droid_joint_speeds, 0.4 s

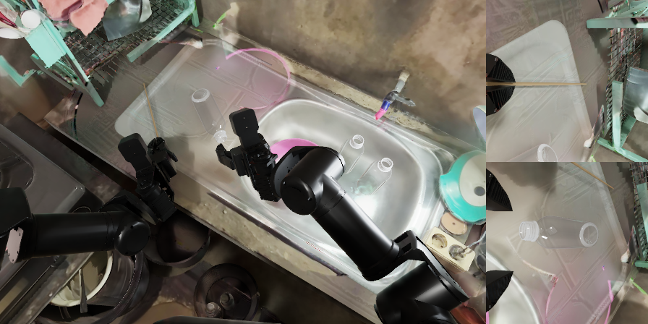R joints -37 -16 44 -94 -57 55 -32, 566 17 205, 67 32 -67, 43 -90 0, 67. L joints -70 38 -122 -92 108 -45 54, 585 227 160, 85 19 -50, 33 -92 21, 3. Camera 136 -13 986, 43 1 -90, 2 -100 0

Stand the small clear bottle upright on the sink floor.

[-0.08, 0.07, 0.09, 0.14, -0.04, -0.10, -0.05, 0.30, 0.05, -0.04, 0.01, 0.08, 0.02, -0.01, -0.05, 1.00]
